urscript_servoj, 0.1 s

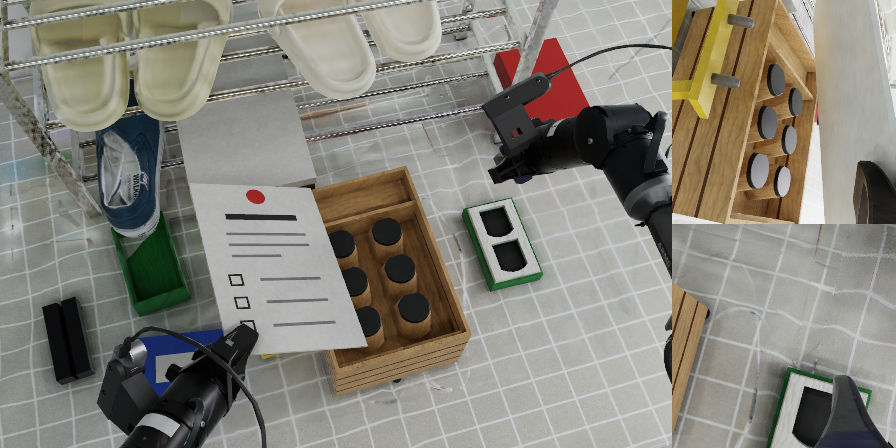R joints -1 107 -90 12 53 -24, 466 -261 164, 45 14 -88, 32 -95 1, 34. L joints -25 53 -41 -41 23 -34, 261 124 267, 70 -58 -42, 20 -41 89, 3. Camera 19 79 997, 43 -10 -90, -22 -98 0
servoj([-0.0108, 1.8657, -1.5784, 0.2020, 0.9200, -0.4106]) # right
rq_move(168) # right
servoj([-0.4395, 0.9173, -0.7211, -0.7084, 0.3957, -0.5952]) # left
rq_move(247) # left

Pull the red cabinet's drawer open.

servoj([-0.0906, 1.8685, -1.5095, 0.2407, 0.7932, -0.4443]) # right
servoj([-0.2860, 0.8693, -0.7528, -0.7623, 0.5502, -0.3796]) # left
rq_move(255) # left
